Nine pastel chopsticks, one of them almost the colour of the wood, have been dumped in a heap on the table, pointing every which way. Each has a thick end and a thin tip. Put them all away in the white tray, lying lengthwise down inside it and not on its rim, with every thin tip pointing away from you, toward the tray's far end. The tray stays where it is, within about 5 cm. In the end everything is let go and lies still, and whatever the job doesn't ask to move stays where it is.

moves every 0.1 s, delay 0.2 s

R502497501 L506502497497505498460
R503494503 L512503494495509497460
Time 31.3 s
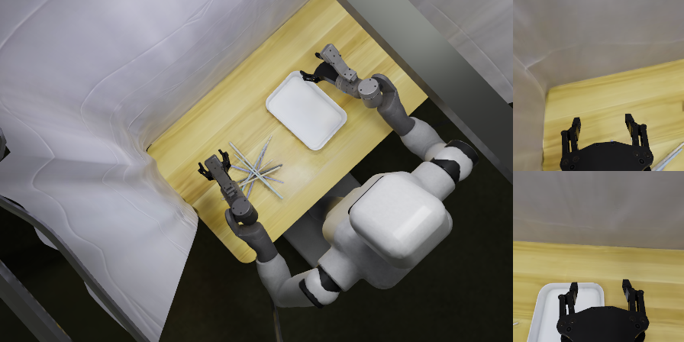C588 R544812355439558554565497576072e646803278 L462815274455559567583502555067e522804164

R506486507 L513502491493512497460
R509479510 L517503490492515496474e465477478
R513472514e506493520 L516503489491516497485e458470476
R514468516e515486529 L516504488489516498495
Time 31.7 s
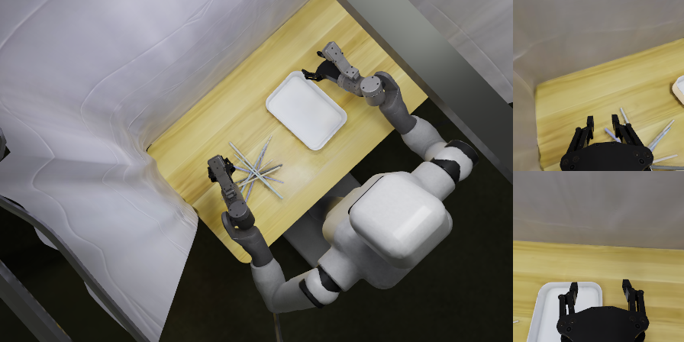C588 R546809356439559554565497576072e647801281 L468817271470567568591500541021e515799160

R517466519 L517505489489515498500
R517466518 L515505489489513499500
R512476513 L509504492492509500500
R512476513e517479522 L509504491491509500500
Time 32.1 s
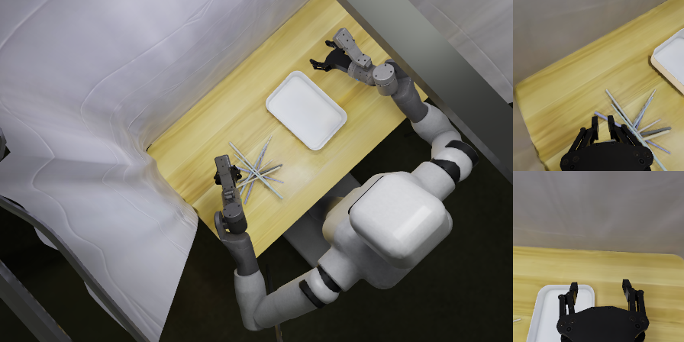C588 R552796362439559553565498576072e653794292 L477818267488578561598500519016e497784153

R513473513e519474525 L517506490488511499500e464456501
R515470518 L516506488485512501500
R513475515 L515505488485512501500
R509482510e513480513 L515504488485511502500
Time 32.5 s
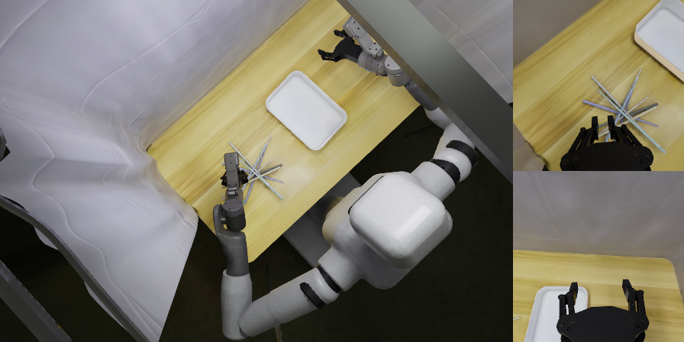C588 R557786367439559553565498576072e659786300 L485821263499588548600499503016e485768155

R507488508e514480511 L513504488484510503500
R504496505 L505501494490506503500
R502500503 L503500495492505503500
Re513483505 L508502494491505502500
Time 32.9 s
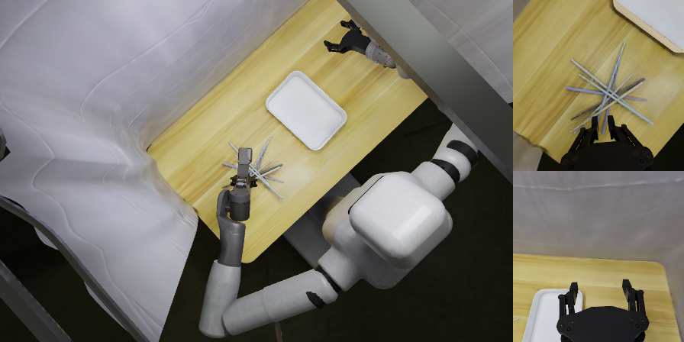C588 R559782369439558554565497576072e664780304 L491823259503595531600500491016e475753163

Re517477507 L508501495491506502500
R503502501 L504500497493504502500e492478519
L502500497495503502500
Re514477506 L502501498496503502500
